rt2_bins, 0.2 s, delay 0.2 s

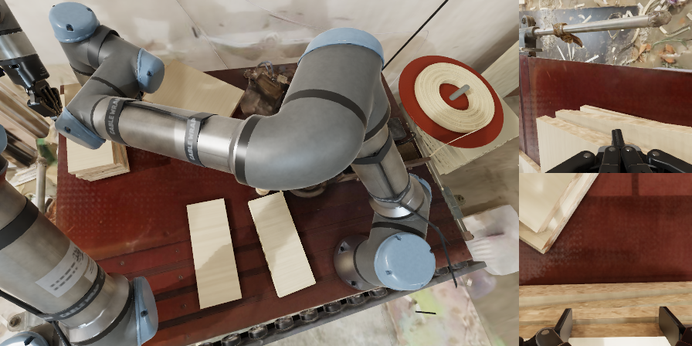R 547 247 87, -1 18 -98, -100 -5 0, 88. L 546 379 103, -58 -8 -81, 81 5 -59, 0. Camera 88 0 747, 31 -18 -93, -23 -97 11

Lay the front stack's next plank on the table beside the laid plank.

0 128 128 129 128 128 128 0 128 128 128 128 128 128 255
